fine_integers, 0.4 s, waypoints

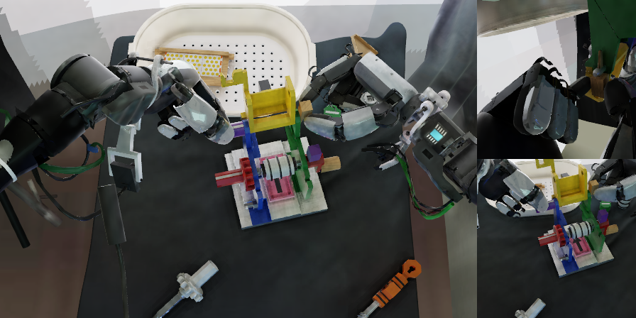R 507 -41 142, -29 96 0, -96 -29 0, 16, tips 16 95 79, 17 53 83, 20 76 14, 36 76 4, 53 77 -6. L 472 77 124, 6 -97 -23, 67 21 -71, 17, tips 43 -92 60, 38 -47 63, 22 -65 6, 36 -66 -10, 51 -64 -22. Camera 148 15 843, 36 5 -93, 8 -100 -2
50661,-4105,14162,-14174,10546,14212,1615,1566,9513,7885,1674,5257,8293,1999,7606,1374,3588,7632,410,5279,7670,-585,47203,7731,12385,7227,20163,-15554,1747,4290,-9194,6005,3788,-4738,6254,2211,-6531,590,3596,-6599,-1001,5098,-6428,-2229

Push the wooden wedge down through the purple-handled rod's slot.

50817,-3986,14118,-14048,10499,14299,1424,1566,9513,7885,1673,5225,8305,1999,7606,1374,3588,7633,410,5277,7669,-589,47209,7753,12379,7224,20165,-15549,0,4286,-9204,6005,3787,-4746,6251,2211,-6531,589,3598,-6599,-999,5098,-6429,-2229
